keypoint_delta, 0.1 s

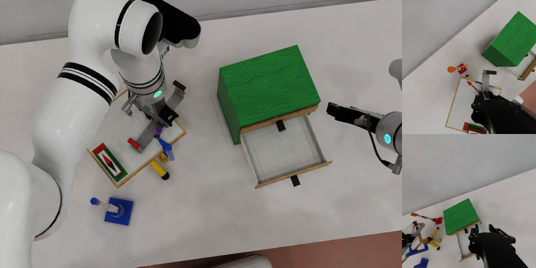R 257 702 233, -18 85 49, 96 26 -9, 37. L -82 724 228, 0 100 0, 84 0 -55, 22. Camera 935, 0 97 26, 100 0 0

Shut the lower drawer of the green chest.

R500500500496499500505502499 L501499499501501501500501501
